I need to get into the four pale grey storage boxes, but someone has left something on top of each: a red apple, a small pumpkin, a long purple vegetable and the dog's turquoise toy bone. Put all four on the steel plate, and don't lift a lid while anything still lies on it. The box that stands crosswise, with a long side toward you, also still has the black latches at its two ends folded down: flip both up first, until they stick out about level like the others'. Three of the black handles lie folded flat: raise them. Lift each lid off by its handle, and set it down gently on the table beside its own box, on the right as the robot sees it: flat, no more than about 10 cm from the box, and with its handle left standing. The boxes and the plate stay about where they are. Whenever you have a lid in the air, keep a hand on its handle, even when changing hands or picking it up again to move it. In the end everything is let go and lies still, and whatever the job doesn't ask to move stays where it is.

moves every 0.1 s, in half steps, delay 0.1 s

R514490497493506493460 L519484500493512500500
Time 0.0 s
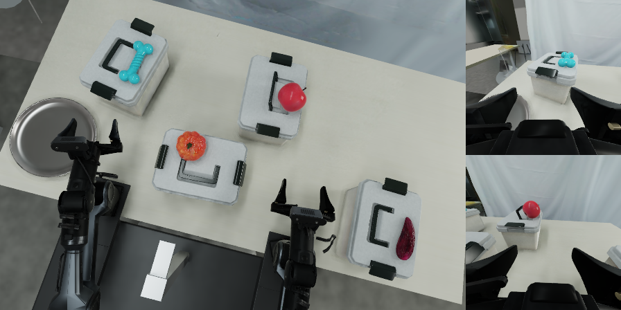C576 R565704280516525595598502483100 L425705323499525597600499502100

R529480495485512486460 L539468499487524501500
R552464493471522474476 L567444496479540503500
R571450489461528465495 L584430495473550504500
R586446484452530464500 L597430489467556507500
R593448482446530465500 L604432484466558509500
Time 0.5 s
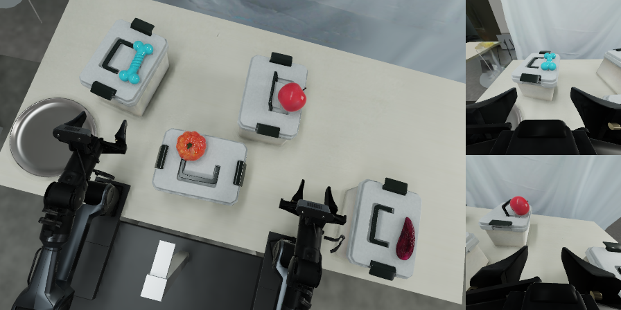C576 R575697278534539586594484470060 L438694322524539589597501474100

R602450475440526471500 L607438479465558513500
R608448472435524475500 L607442474466558516500
R618452465432520484500 L610450466466558519500
R621458459431516493500 L609458461466556523500
R626470446434510503500 L606470454467554529500
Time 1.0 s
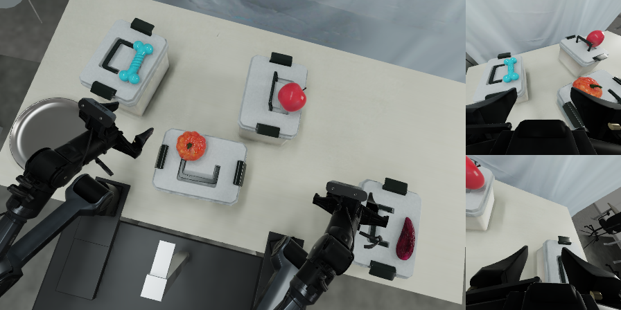C576 R598685271556564553583455466060 L461681315551562560576499435100

R630478432436508511500 L605480449469552533500
R627490413441504517500 L601500444470548535500
R620498406449502524500 L596516440473544538500
R604512398457498529500 L568542458477530535500
R593520393464496534500 L543560478481520533500
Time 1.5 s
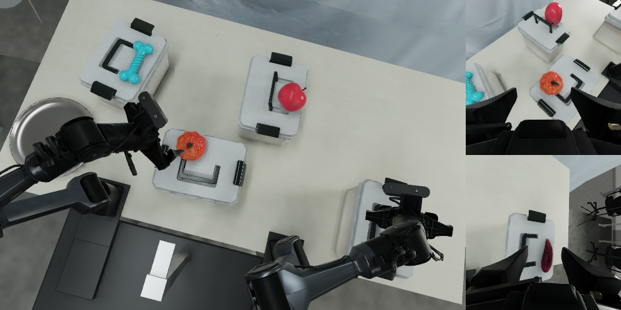C576 R622682256551583522586453479060 L480680305550581529551499414100

R566536416475496531500 L520546491489508521500
R544542440484494525500 L508522495495504511500
R521530471492496516500 L503504495
R509514487497498508500
R503502495
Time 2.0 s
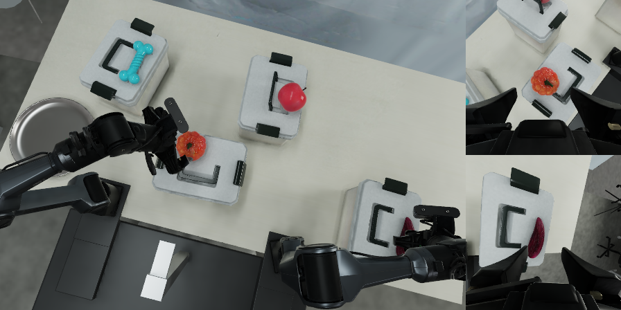C576 R633689242534593509593467487060 L484687303541589521547499412100

R504500498
hold
hold
hold
hold
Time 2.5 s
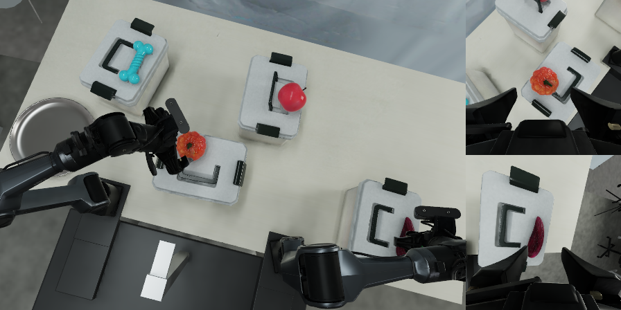C576 R634689242534594509593467487060 L484687303541589521546499411100

hold
hold
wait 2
R499524494502506508500 L513534506493500510500
R498546492505510515500 L527566510489500521500
R498570489508520529500 L532588513488500523500
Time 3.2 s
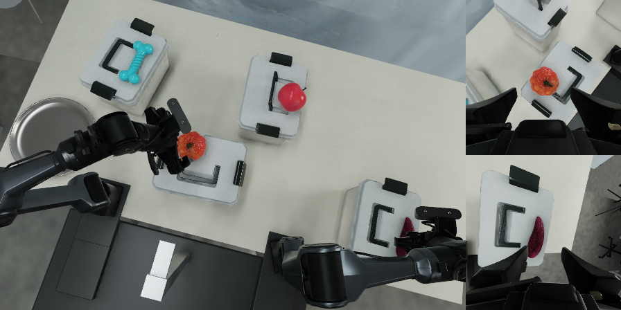C576 R634691241531594509594470485060 L485692303536592518547499412100

R495584490511528538500 L532596513488500518500
R496584495510526533500 L524574511495500508500
R498576503506520523500 L516556508
R498558506503512514500 L511530505501500498464
R503544507501506506500 L506514502499500497464
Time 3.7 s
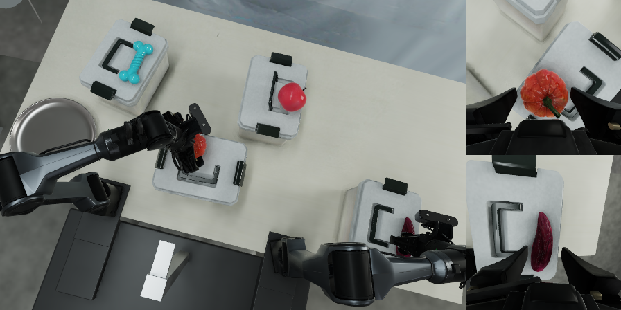C576 R634706240514598511595490471060 L490706305527595513547499412086

R501526506502502501462 L503506499499500497479
R500516504500502500462 L501506498499500497483
R498510503500502500478 L500506500500502500484
R497508505500502500484 L500506500500502500484
R496508502500502500485 L500504500
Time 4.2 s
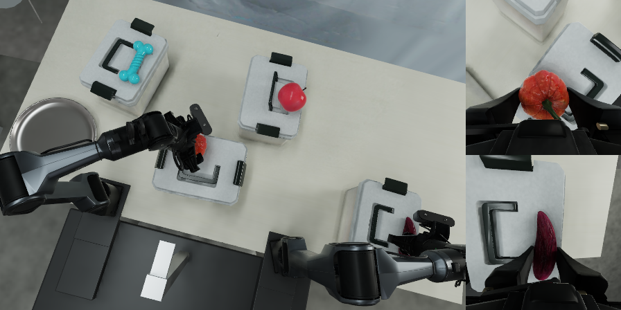C576 R635708240514598511595490470039 L490706306528595514547499412081

R496508502500502500485 L500504500
R496508502 L498504499
R496508502 L498504499
R496506502 L498504499
R496506502 L498504499
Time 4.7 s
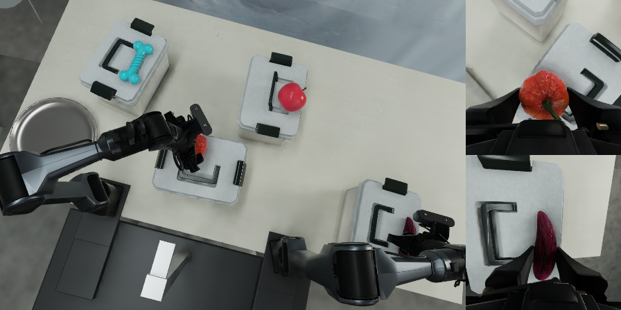C576 R635709240515598511594489469038 L490706306528595514546499411081

R496506502 L498504499
R496506502 L499504497
R496506502 L499504497
R497506501
R497506501
R496506502
R496506502
R497504501
R497504501
R500478500500496500490 L500478500500496500490
R501450498499494497490 L501454498500494500490
R481412511500490481490 L480436523499482497490
R465376525501486465490 L460422550503472492490
R435364546504480453490 L420428572508454488490
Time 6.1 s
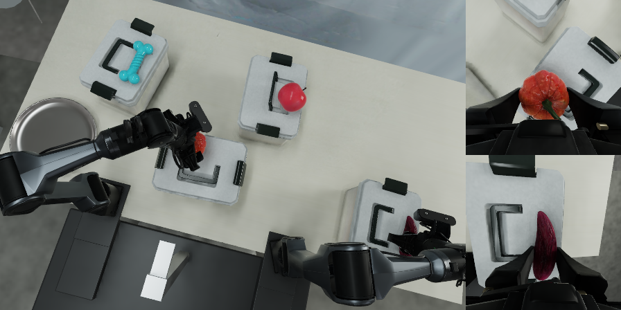C576 R632700242521597512594483472038 L488701309527595515552499415081

R409374560506476454490 L390434581511444486490
R389394571511472457490 L370458568509436489490
R382406576516472460490 L358482554507432493490
R378416578522470466490 L358504535502430497490
R377424580527466472490 L361512524500428500490
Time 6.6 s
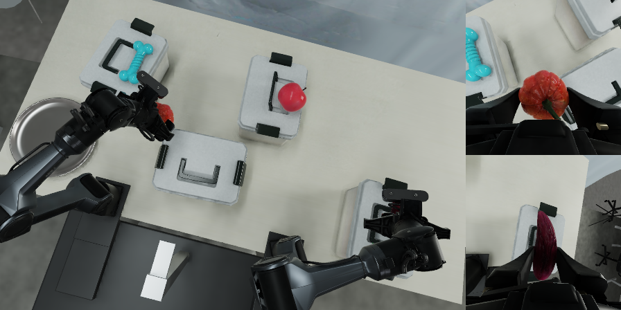C576 R611681258543586527590459489038 L463696323523593530584497445081

R374434581531462482490 L370520513498428503490
R370442583533460490490 L374524507495428504490
R367450583528456504490 L377532499492430505490
R369454584524456511490 L378536493492430505490
R373460582515456514490 L380542487495430504490
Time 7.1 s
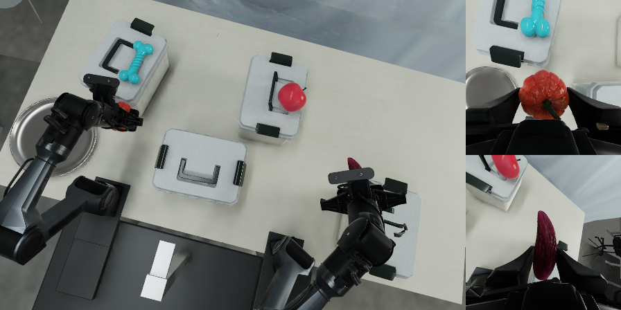C576 R583673278530578555590457512038 L437705324504595530600498493081

R374460585510456518490 L381544485501428503490
R378468590501458517490 L380552482506428502490
R378476593494458513490 L379556481508430503490
R379484595490460508490 L378566476508432503490
R383490596489460502490 L380570472508436505490
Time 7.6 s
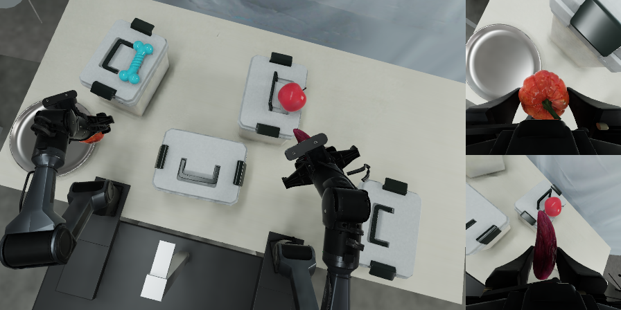C576 R555673297500583556585471544038 L412720319489596525589498545081

R384500599489462498490 L396568473506450506490
R387506601489462495490 L411562476506462506490
R389514602492464495490 L444560490504478505490
R390520603493462493490 L473560504504488505490
R394534601494462491490 L491548511505494503490
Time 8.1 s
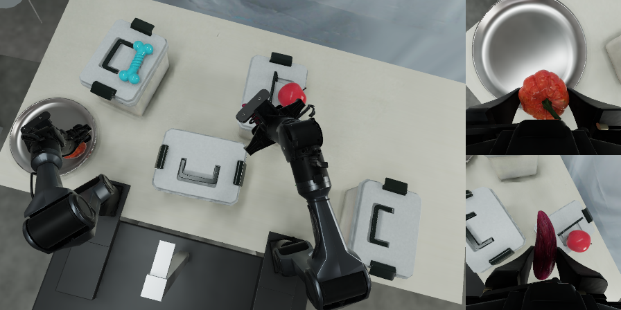C576 R533680316489590541570478567038 L398735313482596522575499567081

R397542600495462492490 L491534513504498505490
R402556596495462492490 L491512513506500506490
R406564594495464492490 L493504507
R415576588497464493490
R422584583497466493490
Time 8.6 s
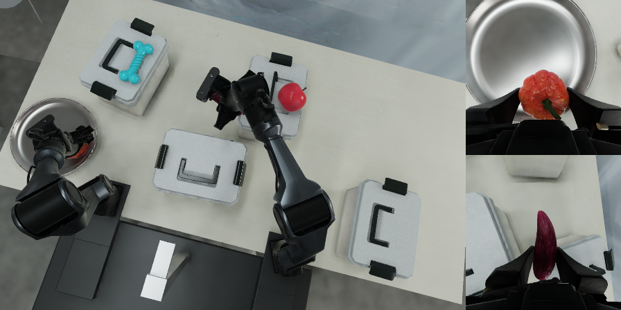C576 R511701337487596526547482587038 L397740315479594525573498568081

R436596573494466494490
R445606567494466494490
R462614552492468495490
R472618539489470495490
R485598526496478500490
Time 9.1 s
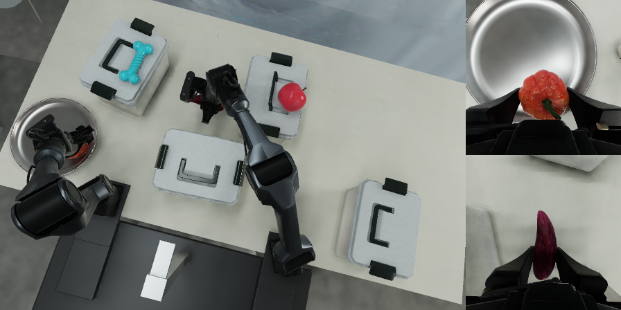C576 R501732347490599511525492596038 L396740315479594525573498568081

R492578519503484502490
R492544519508490505490
R492524519509494504490
R495506516508498503490
R500504512
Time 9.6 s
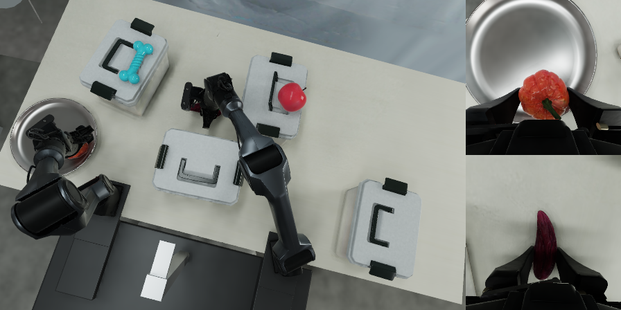C576 R500744348488599510519492598038 L396740315479594525573498568081

R502504508
R501504506
R501504506
R503504507
R501504506
R502504504
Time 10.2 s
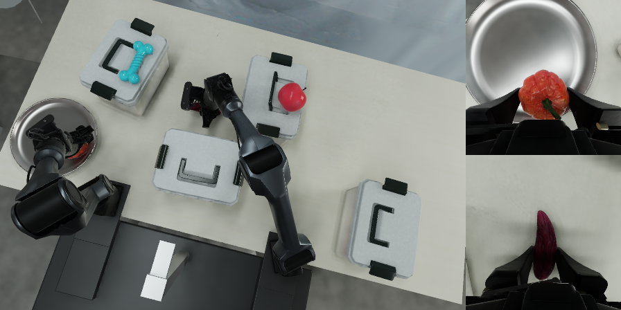C576 R500744349488599511519491598038 L396740315479594525573498568081

R502504504
R502504504
R503504502
hold
hold
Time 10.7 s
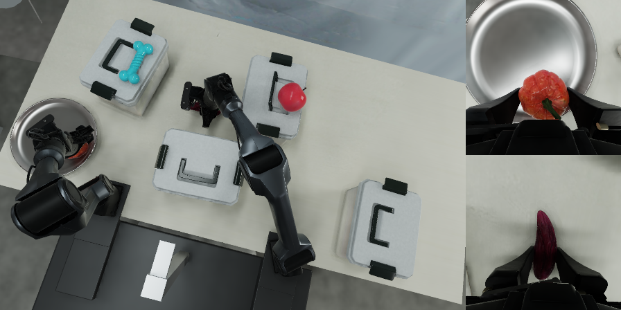C576 R500744349488599512519491598038 L396740315479594525573498568081

R500502500500500500514 L501500498498500499514
R500502500500500500512 L501500498498500499513
R500502500500500500508 L501500498498502499509
L498496503
L497494505
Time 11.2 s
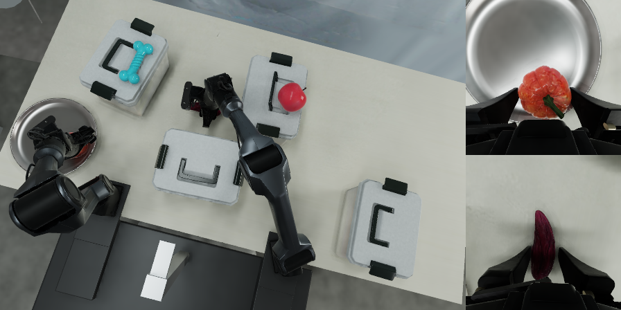C576 R500744350488598512519490598049 L397742314480595522574500567093

L497494505
R502472497 L499472502
R500446496 L501452498
R510398488494516513500 L503428495
R520350484493532526500 L505416492503502499500
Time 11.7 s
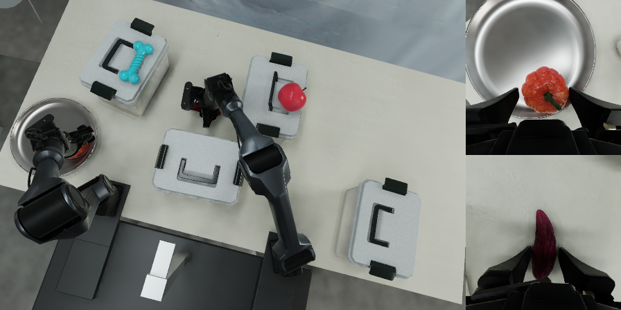C576 R500744348488599509519493598049 L397736313480595522574500567093

R537318479494548539500 L526404515503514499500
R555310471494558546500 L545396537503524499500
R564332456491562547500 L564392560504534500500
R565350447491562547500 L573390571506540499500
R562368438491560547500 L580392578507546500500
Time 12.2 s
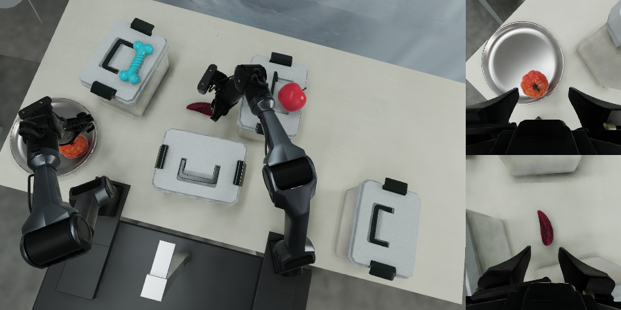C576 R511716341466594510554511583049 L406715321484595528586499551093

R561376435491560547500 L583398582504552500500
R560386429493560548500 L588408585504554500460
R559394426495562549500 L590414589506556502460
R556408417496562547500 L596422595510558499471
R555418412496562547500 L601428598513558499490
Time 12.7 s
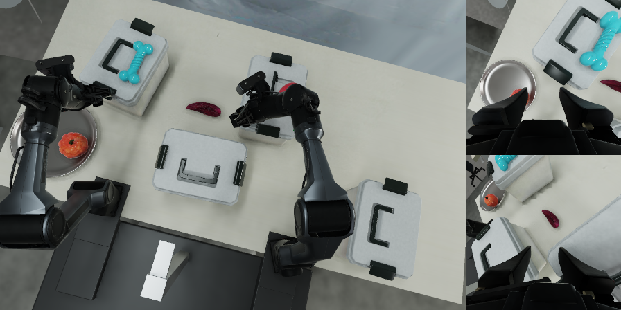C576 R524701324446582520577539551049 L424695340495593536599500515051

R550434404497560546500 L605438603513556499500
R546446396497560546500 L608448606513552499500
R538466386497560546500 L599472597507542500500
R530480379497560546500 L590492589503534499500
R515506377504558538500 L560520562496524500500
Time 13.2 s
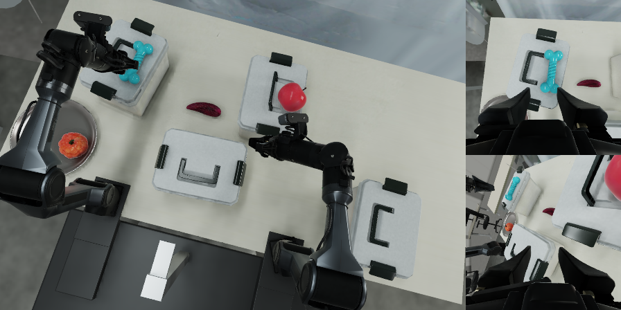C576 R534697301438566541576565510049 L444687360508591541598500481049

R500524374511556531500 L536540540490516501500
R481534400510542525500 L519530519493508500500
R469538430505526522500 L512510510
R466522476501514520500 L512494508
R468508505499508521500 L510490507505502496500
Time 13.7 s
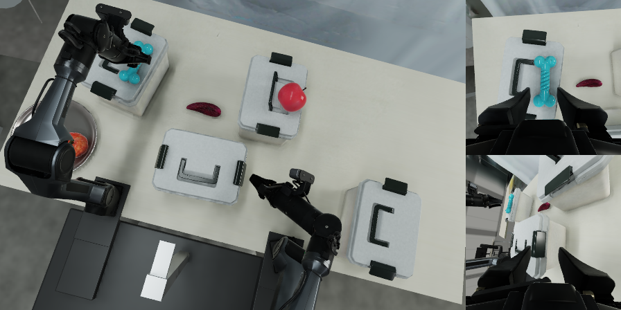C576 R531708281441556558562577488049 L447693364509593535597500475049

R482492517502506511500 L510492507505502496500
R493484515505504508500 L508494505
R495482508507500504500 L508494505
R493482503506498502500 L505494503
R493482503506498502500 L503496502
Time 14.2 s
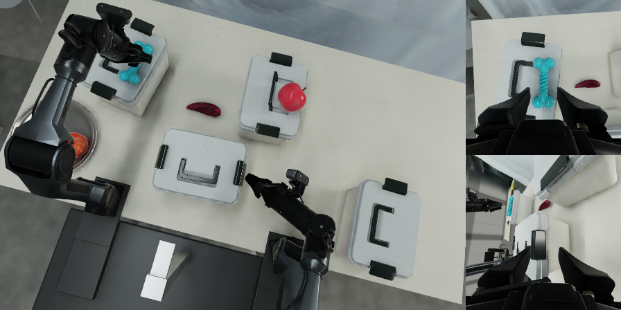C576 R530709283440554559558580485049 L448693365510593536597499474049

R496482502506498502500 L502496501
R496482502506500502500
R496484502506500502500
R496488502
R499492502
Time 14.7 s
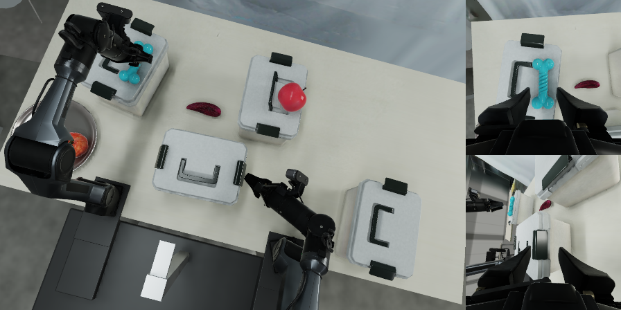C576 R529708283440553560557581485049 L448693365510593536597499474049

R500494500
hold
hold
hold
hold
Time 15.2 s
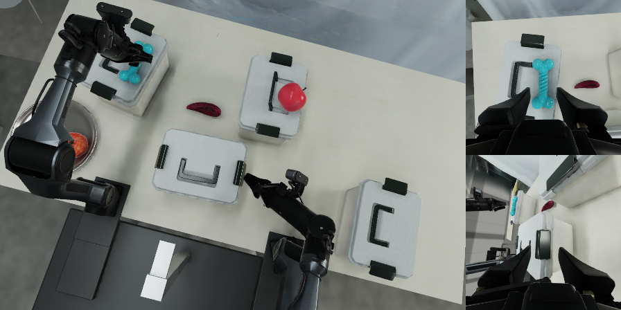C576 R528707283439552560557581488049 L448693365510593536597499474049

hold
R487508516 L498532506491502503500
R472516529499498497500 L497566512482504505500
R470522535 L500590519478504508500
R476526537 L501600520477504506500
R485522526 L500582514483502504500
R491518518 L497564508489500502500
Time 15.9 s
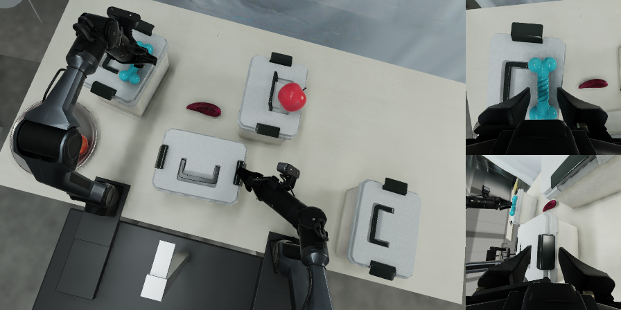C576 R523709288439551560557581489049 L449706369509596526596499471049

R496514507 L496540502494500501463
R499514502 L496526500496500502463
R501512498 L495520497494500501478
R501512498 L496518495494500501487
R501512498 L495518497494500501487
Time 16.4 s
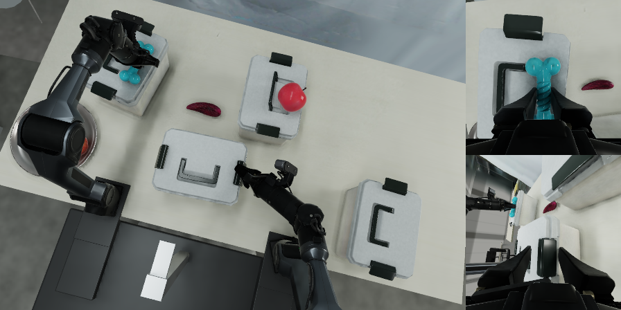C576 R523709290439551561557581489049 L449708369509596526596499471025

R501512498 L495518497494498501487
R499510497 L496518495
R499508497 L496516495
R499506497 L498516496
R501504498 L498514496
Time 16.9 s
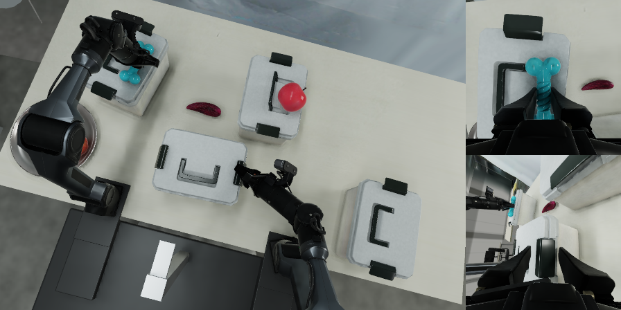C576 R523710290440552560558581488049 L449708369509596526596499471025

R499504497 L498514496
L498512496
L498512496
L498512496
L498512496
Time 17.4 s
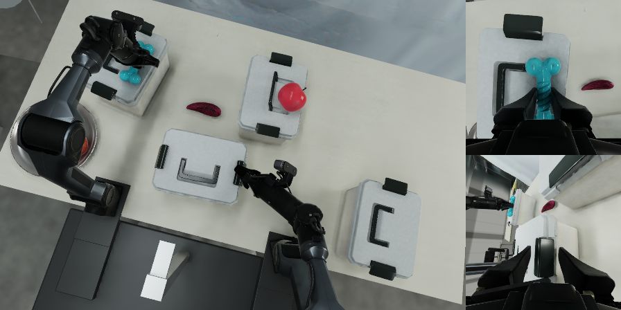C576 R523711289440553560558581488049 L449709369509596526596499471025

L498512496
L498512496
L498510496
L498510496
L498510496
L498510496
L498510496
L498510496
L498510496
L498510496
R500500500500500500474 L500482496
R500500500500500500474 L504454498
R502498501500500500487 L479428496507496500490
R502500501500500500490 L450402496519492496490
R503496502499502494490 L405400489525486497490
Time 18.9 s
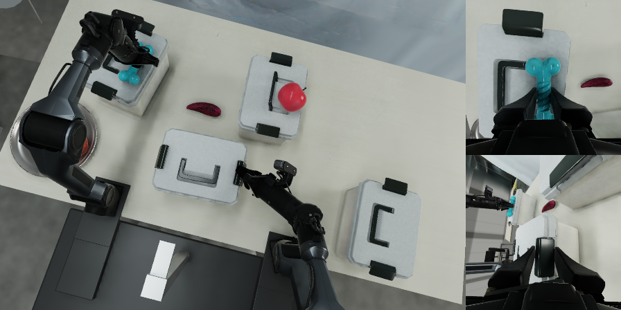C576 R522710289439552560558581488035 L447706369508597524596499473025

R502494504497500486490 L372408477525484497490
R505492508495502478490 L356442457514482500490
R506492506494502472490 L353470443507482500490
R507492504495502468490 L360492433500482500490
R507492504496502466490 L365506429497480501490
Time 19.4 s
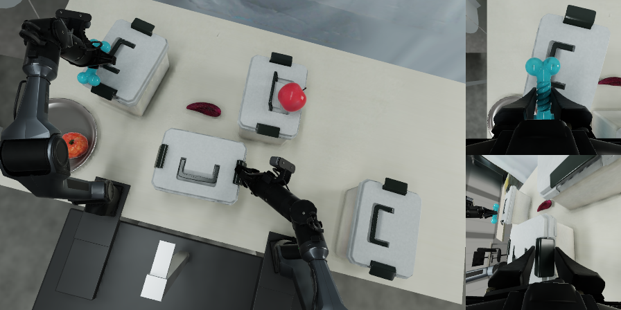C576 R523710290447563557568571484034 L417701360505596528599498488025

R508490505495502463490 L372518425497480498490
R509490504496502462490 L379526422497478498490
R508492503494502461490 L385536423503478499490
R508492503496502459490 L389542426508476505490
R508492503496502462490 L395554427512476508490
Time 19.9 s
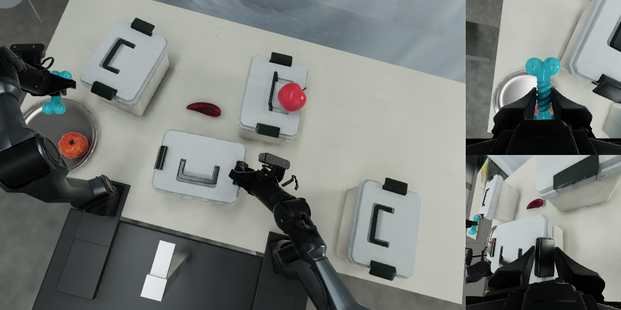C576 R523710289465577553585550482034 L391714342505598520600493506025

R506492502496502462490 L398560429512476510490
R505492503497502465490 L413572439511480512490
R505492503496502466490 L424584448510482514490
R505494503497502472490 L451584476508488513490
R505494503497502475490 L471576500508494510490
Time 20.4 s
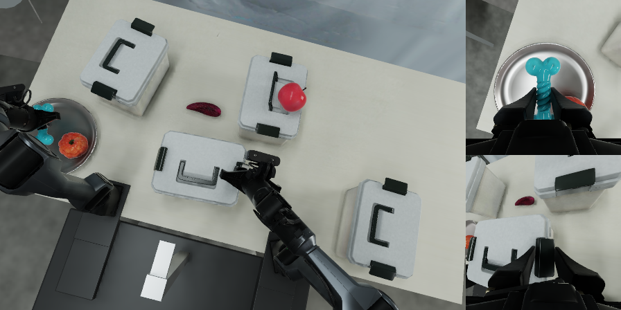C576 R523709288485586549594528481034 L376736327500598522597495522025

R505496503499502483490 L482548517508498510490
R505496503501502491490 L483528520508498510490
R505498503 L485506516506500509490
R505500503 L492502509504500505490
R505500503 L498500503
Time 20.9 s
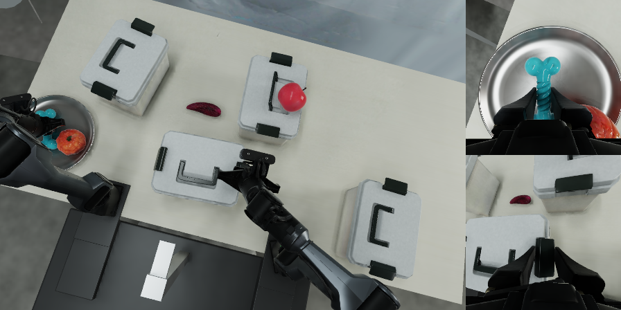C576 R523709288490587548596522481034 L374743329496597526597498523025

R505500503
R505500503
R503500502
R503500502
R503498502
